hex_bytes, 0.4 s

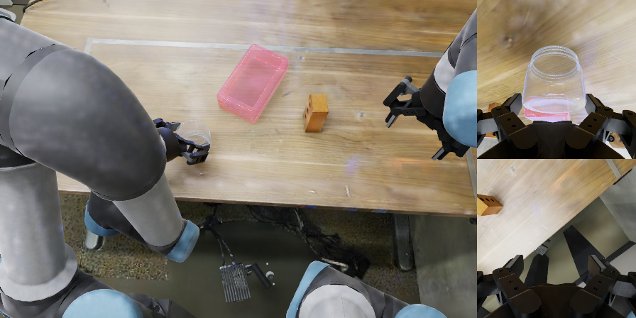R 311 594 321, -1 100 -5, 72 -3 -70, 85. L -98 828 446, 43 71 56, -79 0 61, 85. Camera 896, 1 91 42, 100 -2 0

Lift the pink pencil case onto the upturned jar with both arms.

8008008008008008000037477FC728800800800000
